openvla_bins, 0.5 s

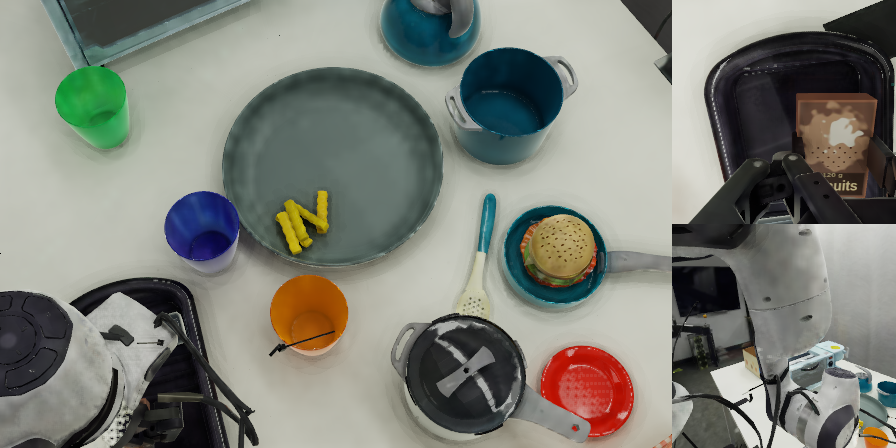R -205 209 836, -3 40 92, -99 13 -9, 48. Camera 918, 0 -38 -93

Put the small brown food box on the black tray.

128 133 141 129 127 128 139
